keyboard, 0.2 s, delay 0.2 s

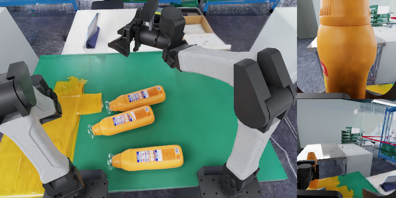R -105 364 510, -95 -7 30, 30 2 95, 74. L -526 583 381, -99 10 9, 9 3 100, 62. Camera 736, 1 81 58, 100 -1 0

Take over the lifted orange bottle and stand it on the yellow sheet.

L> a4 f2 s4 q1 x40
